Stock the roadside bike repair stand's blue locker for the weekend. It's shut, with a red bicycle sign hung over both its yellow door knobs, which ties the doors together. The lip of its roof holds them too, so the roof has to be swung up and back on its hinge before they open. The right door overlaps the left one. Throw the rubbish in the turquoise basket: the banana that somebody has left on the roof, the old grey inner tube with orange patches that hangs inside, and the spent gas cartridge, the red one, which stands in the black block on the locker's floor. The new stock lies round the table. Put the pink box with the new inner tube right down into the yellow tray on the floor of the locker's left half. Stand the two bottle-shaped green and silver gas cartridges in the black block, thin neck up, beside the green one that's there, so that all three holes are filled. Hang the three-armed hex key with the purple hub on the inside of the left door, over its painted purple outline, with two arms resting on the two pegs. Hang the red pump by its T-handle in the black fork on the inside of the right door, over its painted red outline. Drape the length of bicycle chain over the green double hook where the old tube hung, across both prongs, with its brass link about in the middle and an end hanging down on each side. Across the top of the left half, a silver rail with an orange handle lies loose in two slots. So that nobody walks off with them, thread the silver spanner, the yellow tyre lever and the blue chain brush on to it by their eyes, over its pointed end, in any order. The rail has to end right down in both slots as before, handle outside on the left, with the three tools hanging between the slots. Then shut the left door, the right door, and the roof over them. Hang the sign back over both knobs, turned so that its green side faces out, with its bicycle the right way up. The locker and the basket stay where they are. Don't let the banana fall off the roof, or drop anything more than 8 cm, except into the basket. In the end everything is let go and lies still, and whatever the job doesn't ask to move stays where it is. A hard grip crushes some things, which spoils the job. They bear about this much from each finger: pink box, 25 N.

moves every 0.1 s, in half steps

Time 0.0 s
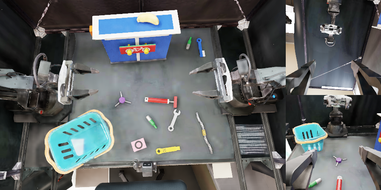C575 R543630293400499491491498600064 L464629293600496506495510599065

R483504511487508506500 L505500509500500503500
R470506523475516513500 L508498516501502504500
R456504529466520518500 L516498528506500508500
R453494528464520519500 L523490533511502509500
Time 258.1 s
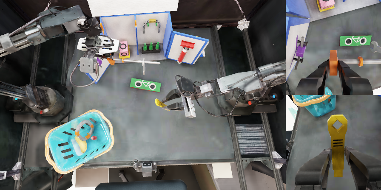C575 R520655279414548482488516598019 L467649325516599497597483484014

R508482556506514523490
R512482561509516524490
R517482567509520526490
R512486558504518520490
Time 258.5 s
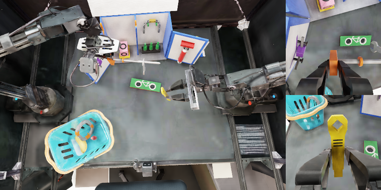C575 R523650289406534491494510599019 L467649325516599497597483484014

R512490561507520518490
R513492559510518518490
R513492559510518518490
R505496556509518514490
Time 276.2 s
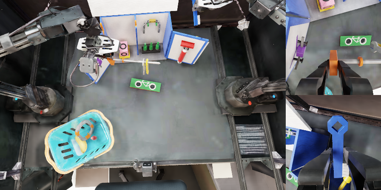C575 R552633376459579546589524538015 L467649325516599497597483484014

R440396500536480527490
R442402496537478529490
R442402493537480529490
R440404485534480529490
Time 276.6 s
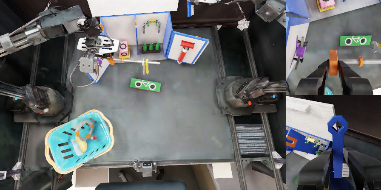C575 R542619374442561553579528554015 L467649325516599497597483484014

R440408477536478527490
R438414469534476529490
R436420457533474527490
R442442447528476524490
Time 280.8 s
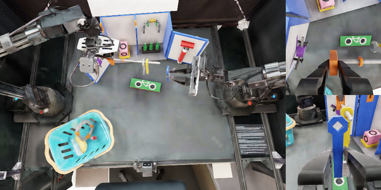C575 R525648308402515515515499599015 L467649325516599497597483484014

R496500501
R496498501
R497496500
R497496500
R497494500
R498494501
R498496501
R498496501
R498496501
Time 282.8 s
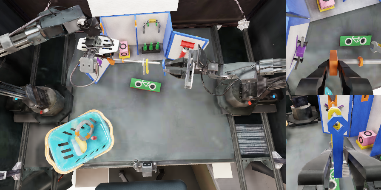C575 R522649316403517515515498599015 L467649325516599497597483484014

hold
hold
hold
hold
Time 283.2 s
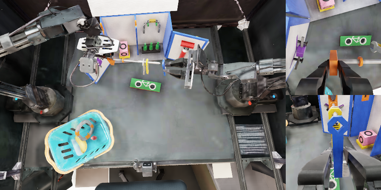C575 R522649316403517515515499599015 L467649325516599497597483484014

hold
R490502501
R481504503
R470504504
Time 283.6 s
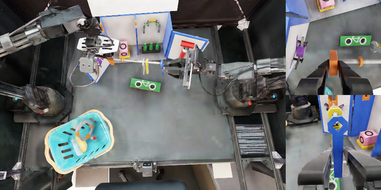C575 R519650316403517515515499599015 L467649325516599497597483484014

R464502507
R474502506
R477500504
R480500504
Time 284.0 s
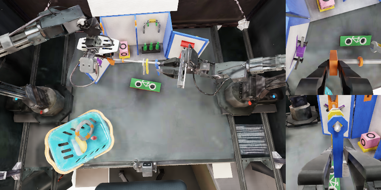C575 R515651317403518515515499599015 L467649325516599497597483484014

R481500503
R483500504
R483500501
R483500501
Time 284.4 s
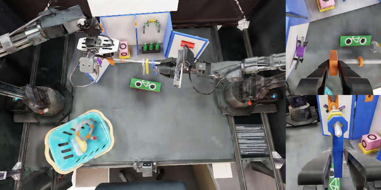C575 R511651317403518515515499599015 L467649325516599497597483484014

R484500503
R488496502
R494498499
R497494500
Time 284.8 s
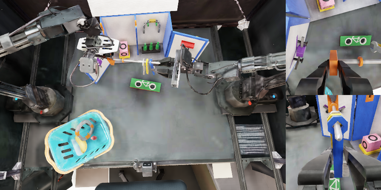C575 R510652318403518515515499599015 L467649325516599497597483484014

hold
R502496499
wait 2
R500496497
hold
R502498499500498500516
R502498499500498500516
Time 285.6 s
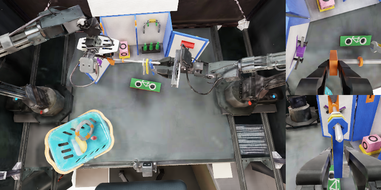C575 R509651317403517515515499599023 L467649325516599497597483484014

R500498500500500500512
hold
hold
hold
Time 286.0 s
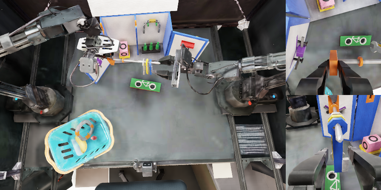C575 R510651317403517515515499599030 L467649325516599497597483484014

hold
R526496497
R553490492
R565496490 L492474509500496500490
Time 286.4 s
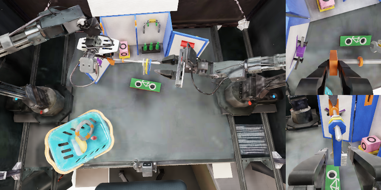C575 R513649317402516515515499599030 L467649325516599497597483484014

R562504490 L484446518500494503490
R556510492 L479424528501490504490
R540512495 L481442524501492502490
R532512510497504487500 L484442521501492502490
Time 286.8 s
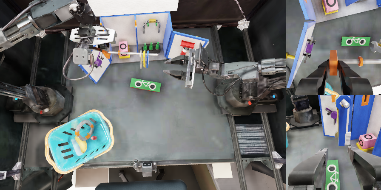C575 R522646315402516515515499599030 L464638328514599497598485488014

R530510524494510477500 L484430518503492503490
R532504536491514474500 L483420520501490504490
R520498527493510482500 L487444516501492504490
R507498528495508481500 L486444517501492504490
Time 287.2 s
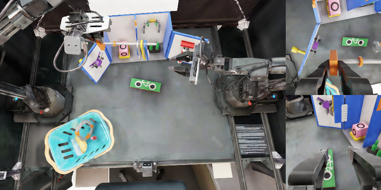C575 R527646319406528519520500598030 L462627331512599498599487491014

R500496534492510478500 L484434518501492504490
R498496541491512474500 L478422521501490504490
R497498528492510481500 L486444517501492504490
R497498531492510478500 L475456526501492504490
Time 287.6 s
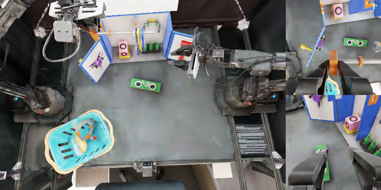C575 R526644324412541523526502597030 L459616333510600498599490495014

R498498538490512472500 L461458538501492507490
R498496541489512475500 L459462542502490506490
R502498540489512475500 L465504537501490504490
R504494536489512475500 L473544530501492504490
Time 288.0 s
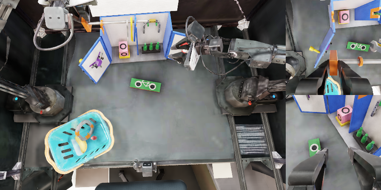C575 R527643331420555525532503595030 L453614340507600499600493501014

R505496537488512473500 L473568530499492506490
R502498527492510481500 L478548521501494504490
R506498526492510481505 L484552518501494504490
R509494526489510478505 L484562518501494504490
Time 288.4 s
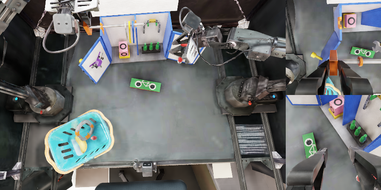C575 R528641335429566526538503593033 L450624343504600499600496505014

R513494531487512475500 L482576523502494506490
R509496524490510482500 L486552517501496504490
R515492524489510481500 L484544531501494504490
R522492526485512473500 L483548545501494504490
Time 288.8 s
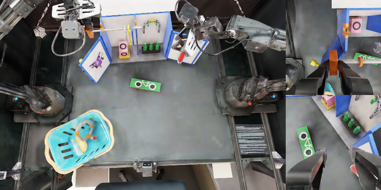C575 R531640339440576526543504590034 L448633348502600500600498508014

R522492526487512475500 L486546548501494504490
R529492523484514472500 L488528557
R536488522482514469500 L490512569
R543486524478516464500 L493502550
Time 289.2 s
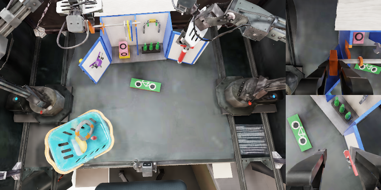C575 R536637343457587521550504586034 L447639358500600499599500510014

R546486521476516462500 L493498526
R544488515475514461500 L499496508
R543488511476514462500 L501496504
R529492507484510474500 L500496503
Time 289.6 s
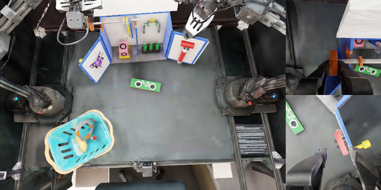C575 R543635345477596512557503582034 L446638360500600500599500511014

R525492508485510479500
R523494509484510477500
R525494511484510477500
R518496509490506485500
